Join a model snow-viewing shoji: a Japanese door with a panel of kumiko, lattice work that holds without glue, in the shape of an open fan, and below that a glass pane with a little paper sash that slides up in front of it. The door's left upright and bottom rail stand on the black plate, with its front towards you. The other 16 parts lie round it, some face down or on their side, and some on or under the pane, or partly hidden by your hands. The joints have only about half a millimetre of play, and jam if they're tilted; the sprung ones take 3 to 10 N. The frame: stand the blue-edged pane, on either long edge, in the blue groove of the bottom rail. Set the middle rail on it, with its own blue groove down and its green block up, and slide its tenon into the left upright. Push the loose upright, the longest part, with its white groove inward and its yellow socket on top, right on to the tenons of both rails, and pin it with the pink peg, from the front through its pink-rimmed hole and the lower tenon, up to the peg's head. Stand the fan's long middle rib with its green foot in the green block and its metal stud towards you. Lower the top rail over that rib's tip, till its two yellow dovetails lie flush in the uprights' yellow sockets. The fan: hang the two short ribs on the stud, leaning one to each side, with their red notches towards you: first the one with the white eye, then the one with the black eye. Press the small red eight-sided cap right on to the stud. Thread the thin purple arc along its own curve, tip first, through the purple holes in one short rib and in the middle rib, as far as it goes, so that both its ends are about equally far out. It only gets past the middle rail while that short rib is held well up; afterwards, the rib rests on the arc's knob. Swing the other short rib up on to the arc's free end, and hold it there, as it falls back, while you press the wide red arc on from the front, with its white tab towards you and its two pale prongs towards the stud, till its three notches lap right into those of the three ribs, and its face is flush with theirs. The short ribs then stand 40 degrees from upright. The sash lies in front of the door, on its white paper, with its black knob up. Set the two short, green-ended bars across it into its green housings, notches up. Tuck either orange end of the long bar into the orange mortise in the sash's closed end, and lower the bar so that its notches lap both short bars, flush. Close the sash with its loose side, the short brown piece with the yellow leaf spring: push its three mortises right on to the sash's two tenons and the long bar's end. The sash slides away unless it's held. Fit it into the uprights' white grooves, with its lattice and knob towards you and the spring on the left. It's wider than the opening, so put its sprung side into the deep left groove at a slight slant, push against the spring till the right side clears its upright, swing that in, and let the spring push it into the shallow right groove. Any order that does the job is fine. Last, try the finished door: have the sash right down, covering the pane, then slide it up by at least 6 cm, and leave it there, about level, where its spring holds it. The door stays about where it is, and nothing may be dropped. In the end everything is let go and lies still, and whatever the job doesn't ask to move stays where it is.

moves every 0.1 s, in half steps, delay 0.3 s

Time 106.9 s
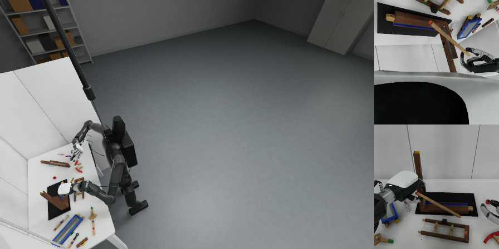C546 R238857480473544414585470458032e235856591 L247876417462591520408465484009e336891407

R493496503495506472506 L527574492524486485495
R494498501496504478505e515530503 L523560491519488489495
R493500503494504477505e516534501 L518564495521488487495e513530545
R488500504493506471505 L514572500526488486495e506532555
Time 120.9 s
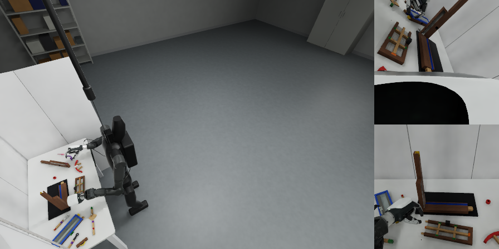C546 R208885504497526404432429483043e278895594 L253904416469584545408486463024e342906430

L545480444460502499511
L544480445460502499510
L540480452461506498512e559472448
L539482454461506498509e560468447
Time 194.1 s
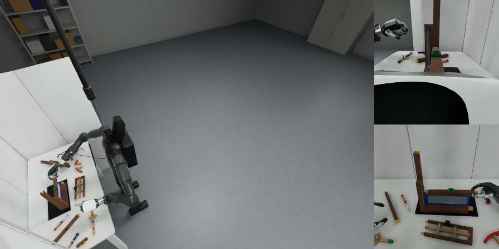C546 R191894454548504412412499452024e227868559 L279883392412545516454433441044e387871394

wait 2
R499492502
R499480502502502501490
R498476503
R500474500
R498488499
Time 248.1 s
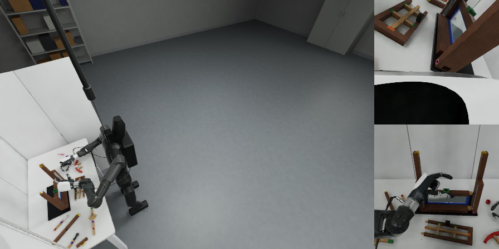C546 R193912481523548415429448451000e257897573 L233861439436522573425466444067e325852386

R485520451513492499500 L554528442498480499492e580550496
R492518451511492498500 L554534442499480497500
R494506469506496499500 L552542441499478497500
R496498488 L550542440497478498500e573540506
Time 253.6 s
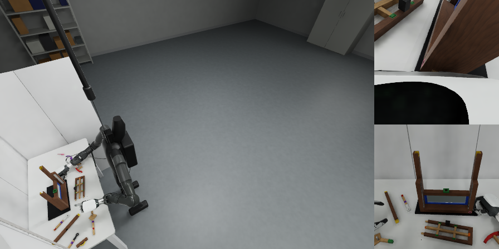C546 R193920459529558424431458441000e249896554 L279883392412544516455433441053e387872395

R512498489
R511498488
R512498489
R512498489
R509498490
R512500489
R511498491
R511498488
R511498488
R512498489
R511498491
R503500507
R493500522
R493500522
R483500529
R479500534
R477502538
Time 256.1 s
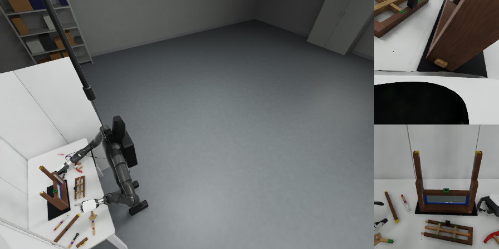C546 R190919466531558425433458439000e247894559 L279883392412544517455433441053e387872395

R490500515
R493500510
R493500510
R493500510
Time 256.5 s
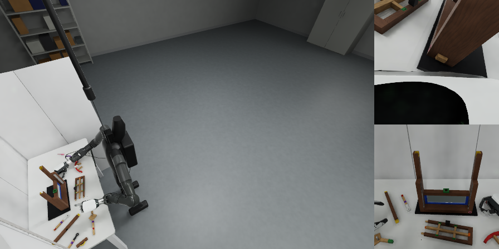C546 R188919468531558425433458439000e247893560 L279883392412544517455433441053e387872395

R493500510
R496500509
R498502506
hold
hold
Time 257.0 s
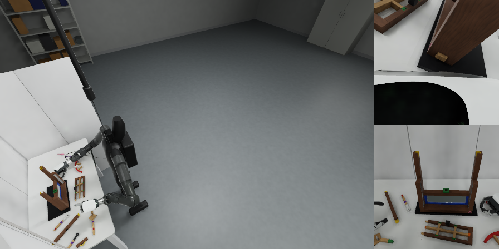C546 R188919469531558424432458440000e247893561 L279883392412544517455433441053e387872395

hold
R502488523494504501514 L495520482501504491500
R504476544489506502513 L491540467503510481500
R515466556482510505526 L503538446505510475512
R527460557481514507522 L513520434507508476512
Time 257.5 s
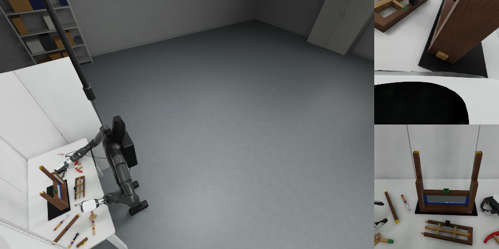C546 R188918470531557424432457441001e249894563 L278885392413546518453434441053e387870394

R532466546484512506513 L518508437503506481507
R531466543485510504518 L519506433504500483513
R531460543484510506517 L518512427507496483512
R532456546486512507510 L515514424505496482507
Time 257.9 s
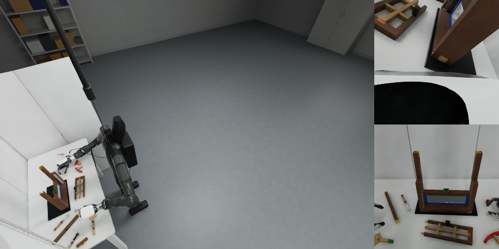C546 R192911479522548415430448452024e255896572 L280893383424559527439448440056e388864391

R532458546486512507511 L514512422504496483511
R532456546487512508510 L513508420505494486511
R530456545488512507507 L513508420505492486507
R530456545490512508500 L513506420505492486511
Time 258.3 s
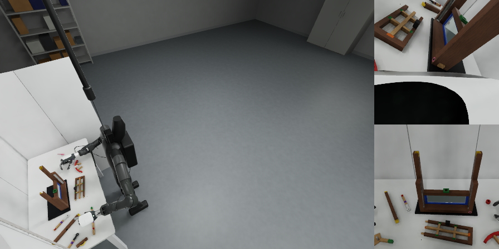C546 R197902487514539409429440463040e264898580 L283898370431566530434461436067e388857388

R529454546491510510500 L510504420506494487510e488494492
R529456546492510509500 L510502420506494487507e484496492
R527460542493510507500e550506519 L510504420506494487515
R526464537493510507500e549508514 L511506423506496484514
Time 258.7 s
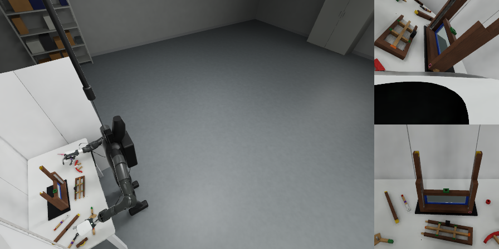C546 R203893496506532405430434474043e273899586 L287902356438572531433472431077e386854386

R524466533491508506500 L508506423506496484508
R514482519495504504500 L507508432504498483500
R504494508 L503510446502502482500
Re511510491 L499510458501504484500
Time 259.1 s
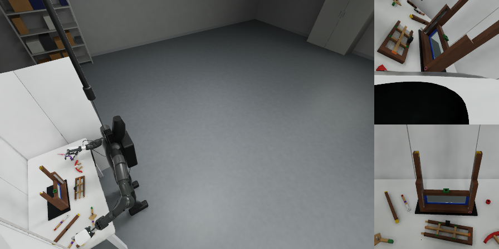C546 R207886503499527404432429481043e280899589 L291905342447578532433484428088e381853384

Re513512487 L494502469499502490500
L490506483499502494500
L491512492499504494500
L494514494499504494500
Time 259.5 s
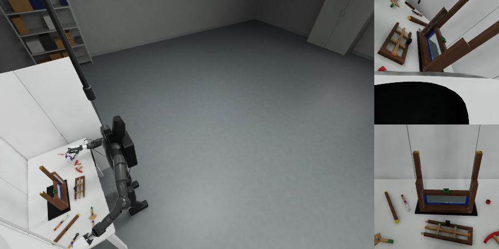C546 R208884504497526403432429483043e282900590 L293909333457583535431495428088e375853383

L496512495501502496500e486516503
L496510495499502497500e489516502
Re511510488 L497512498499502497500
Re511510488 L498516499501502496500
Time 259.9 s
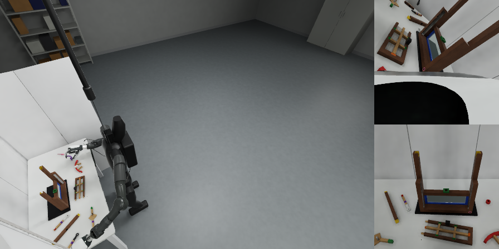C546 R208884504497526403432429483043e283901589 L292912332462586536429498430088e372855382

L499512497501502496500
L498504496
L497498498
L498496499
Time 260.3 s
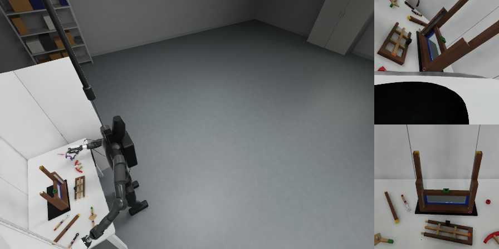C546 R208885504497526403432429483043e284901588 L292915332465586536428500430088e370856382

L498496499
L499496497
L498496499
hold
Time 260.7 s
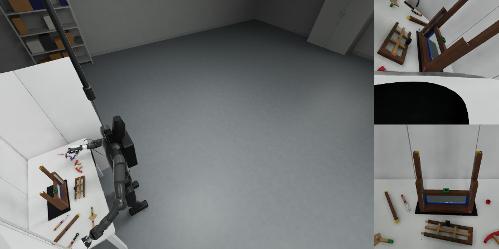C546 R208885504497526404432429483043e284902588 L292915332465586536428500430088e369857382

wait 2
L497502498506500494500
L495506497511500488500
L489502495512500486500
L486500495513498487500
L484498494513498487500
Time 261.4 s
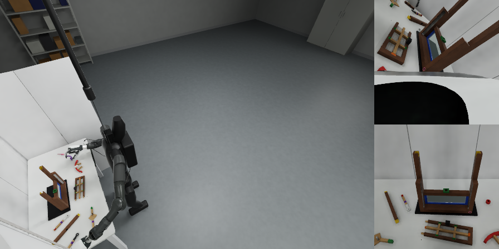C546 R208885504497526404432429483043e284902587 L292916332470587540427506431088e366856382

L483500493514498486500
L484506494509498494500
L487512494
L492520502
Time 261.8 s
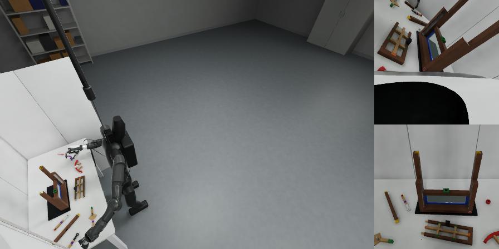C546 R208885504497526404432429483043e284902587 L292917332479585548429521433088e359856381

L494524506
L504516512
L512508518
L515506513
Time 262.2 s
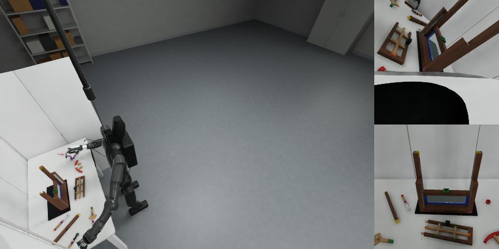C546 R208885504497526404432429483043e284902587 L290919331478584549430521432088e355856381

L517508504498498499500
L510508499496498502500
L510508499495498504500
L509508501
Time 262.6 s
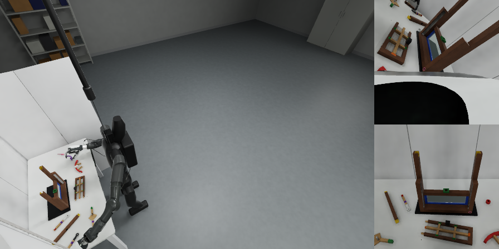C546 R208885504497526404432429483043e284902587 L290920334478585549428520433088e358857381

L509510501498498503500
L507508500497500505500e514518507
L509510501495500504500
L506510506498498506500
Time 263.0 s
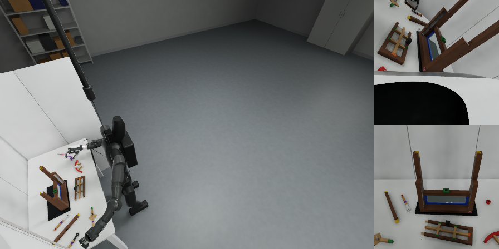C546 R208885504497526404432429483043e284902587 L290920334476585546428516432088e360858382

L504512508498500503500
L507512504498500503500
L503508502497500505500
L504510505497500505500
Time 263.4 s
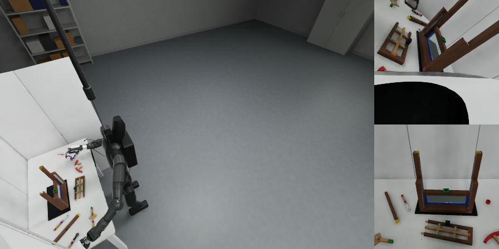C546 R208885504497526404432429483043e284902587 L291921334473586543428511432089e363860382

L504510505497500505500
L504510505495500504500
L505508503
L504508505498500503500
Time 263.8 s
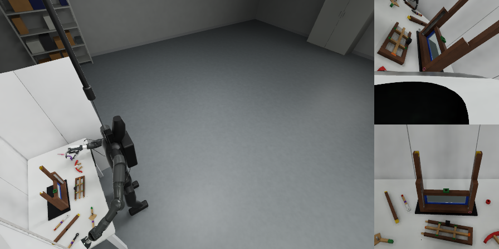C546 R208885504497526404432429483043e284902587 L291921333469586540428507431089e364861383

L505508503497500505500
L505510503497500505500
L504504501498500503500
L503498495498500503500
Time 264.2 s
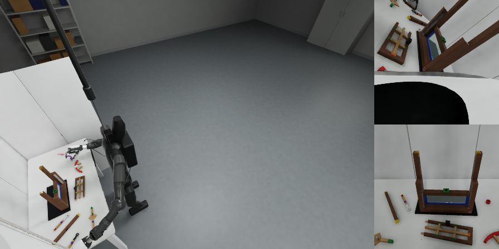C546 R208885504497526404432429483043e284902587 L291922333467586538428502431089e365862384

L503498495
L502500497
hold
hold
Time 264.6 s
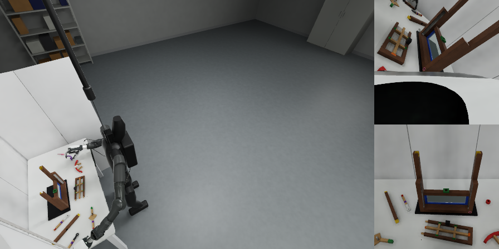C546 R208885504497526404432429483043e284902587 L292922333465586536428500431089e366863384

L500502500500500500467
L500502500500500500467
L499502502500500500480
L501502503500500500480
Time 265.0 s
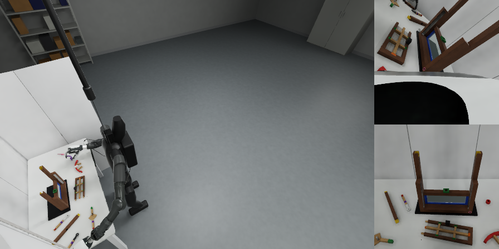C546 R208885504497526404432429483043e284902587 L292922333465586536428500431082e366863384

L500502500500500500480
L502502501
hold
hold
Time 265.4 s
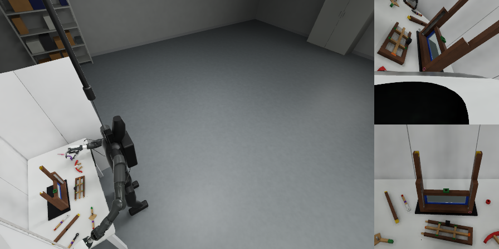C546 R208885504497526404432429483043e283902587 L292922333465586536428499431082e367862384

hold
R511498473505490503500 L501486498
R522496445510480507500 L501470498
R520494453507482504500 L501472498
R521490454507482507500 L502450494
R526492447510480509500 L501434498499500502490
R528492444509478508500 L499426497
R529492447509478508500 L494426506494508506490
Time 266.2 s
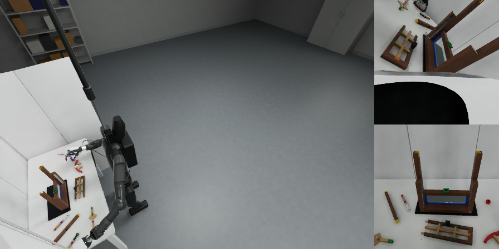C546 R211885497506532405436428472043e280901586 L291918334465586537427500431082e369860383

R529494450512478511500 L486428517491514506490
R531496451512478511500 L479426524492516509490
R532496452512478511500 L475436536489520509490
R538498451514476512500 L472444549489526509490
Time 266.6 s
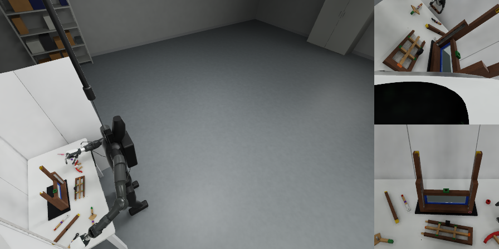C546 R217885486518539410445428458043e274900584 L289906336465586536424496435082e373854382

R531498461512480511500 L476460546491522506490e509496501
R529498464511480512500 L478472550491522503490e508502503
R531500465513478513500 L477482562491524503490
R528502469512482511500 L483494561493522500490
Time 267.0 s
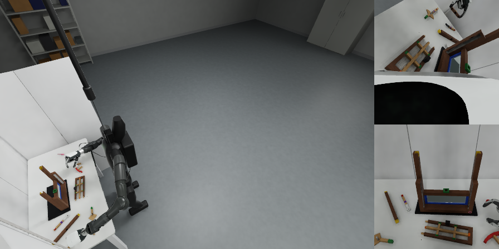C546 R223885478527548417457429445043e267899581 L284896344465587536416488447082e375851382

R525504474514484512500e474492485 L485500565494522498490
R527508475515482513500 L485506569492524497490
R528504476514482512500 L486508568492522497490
R526506479514482512496 L483514568492520494490
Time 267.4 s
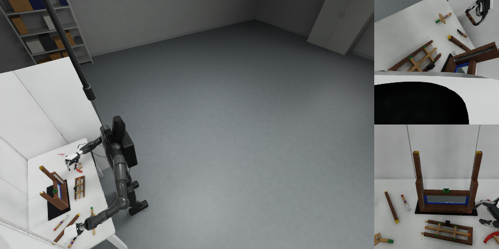C546 R229886473533558425469432434043e261897579 L280894355470589535409485461082e376851382

R525508481514482514500 L484520571490518493490
R524510482514484514500 L485520569490516493490
R522512486514484514500 L481524571493512493490
R519514489517484514500 L480530569493508493490
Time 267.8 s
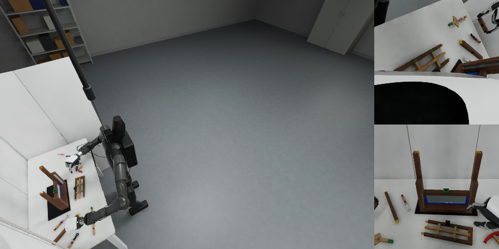C546 R234888468536567435483437425043e256895576 L278897368479592532404487475082e375851382

R517514490517486514500 L479532570494506494490
R514514493516486516500 L474532571501500496490
R515514496516486516500e461468498 L469534571505494496490
R511516498516486516500e460464499 L467534570506492494490
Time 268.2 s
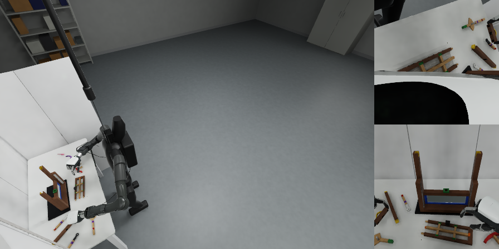C546 R238891466536577447496444417043e251892575 L275903380485595527402491481082e373855383

R507518500518486517500 L462530571511490498490e462566520
R506518502518488517500 L454526572517488500490e458574527
R503518502516490516500 L452524571521488502490
R501518506516490516500e466464496 L454526572521492502490
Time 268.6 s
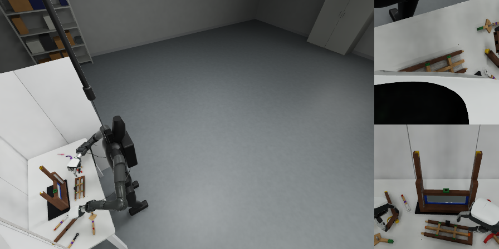C546 R240895466532585459509454412043e245887573 L270909390487595528404495474082e368863385

R500520507518488517500e463458497 L451528573522492503490
R496520509518490520500 L453532577526492501490e448620595
R491522510520490521500 L457542582526494501490
R490526515521490519500 L457544577522498503490
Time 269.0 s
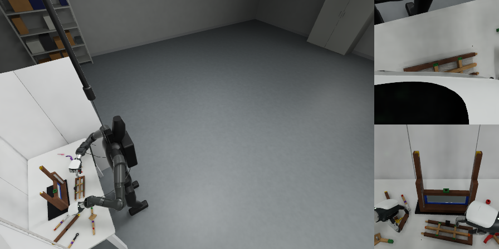C546 R241899467526592471519466408043e240882572 L261912400483592535406495467082e360879393

R489518512516492516500e471460497 L468532555516500501490
R484522516517492518500e469456499 L484516528507500500490e480536544
R480526518518492520500 L492502509e488530540
R482522517516494516500 L496500509
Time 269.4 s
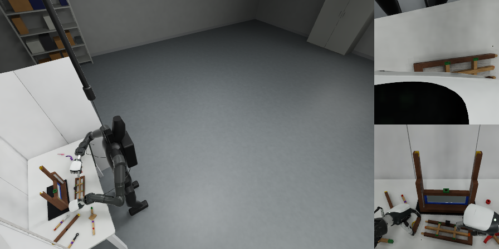C546 R240904469516598484528480406043e236877571 L254920412483587546406501465082e353893405

R485520512511496512500 L498504513
R487520508508498510500e484474499 L500504507e494518527
R493520507507498504500e484472499 Le490522532
R491514506506498506500 L497502508
